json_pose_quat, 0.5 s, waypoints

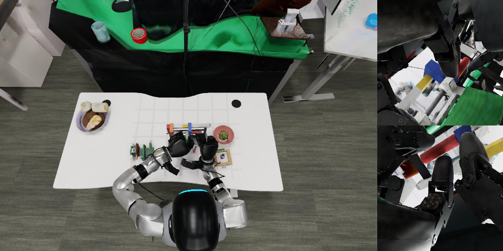R 364 -56 179, 92 32 -22, 26 -9 96, 16, tips -8 75 126, 2 101 124, -44 50 62. L 348 22 181, 78 -7 -62, 6 100 -3, 63, tips -18 -48 127, -19 -124 126, -52 -47 58. Camera 1 3 1077, 42 -2 -91, -8 -100 -2
{"right": {"position": [0.364, -0.056, 0.179], "rotation": [0.320, 0.504, 0.596, 0.538], "gripper": 0.016, "thumb": [-0.008, 0.075, 0.126], "index": [0.002, 0.101, 0.124], "middle": [-0.044, 0.050, 0.062]}, "left": {"position": [0.348, 0.022, 0.181], "rotation": [0.435, 0.021, 0.900, -0.029], "gripper": 0.063, "thumb": [-0.018, -0.048, 0.127], "index": [-0.019, -0.124, 0.126], "middle": [-0.052, -0.047, 0.058]}}

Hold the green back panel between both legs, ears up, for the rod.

{"right": {"position": [0.347, -0.062, 0.186], "rotation": [0.325, 0.499, 0.596, 0.539], "gripper": 0.023, "thumb": [-0.008, 0.076, 0.126], "index": [0.002, 0.100, 0.124]}, "left": {"position": [0.348, 0.022, 0.178], "rotation": [0.475, 0.020, 0.879, -0.033], "gripper": 0.049, "thumb": [-0.018, -0.049, 0.127]}}
